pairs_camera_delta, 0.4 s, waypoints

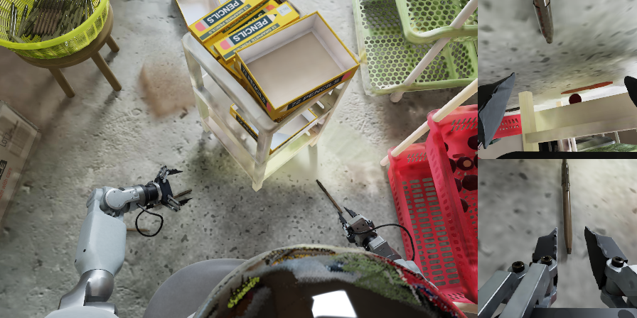R 341 173 1203, -31 -49 82, 82 -57 -3, 24. L -172 87 1222, 66 -13 74, -33 -94 13, 92. Camera 1232, 0 -32 -95

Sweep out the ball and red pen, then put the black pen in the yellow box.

R: position x=-2 y=+2 z=+20 grip=-5 | L: position x=+0 y=+0 z=+0 rotation rx=+0.0 ry=+0.1 rz=+0.0
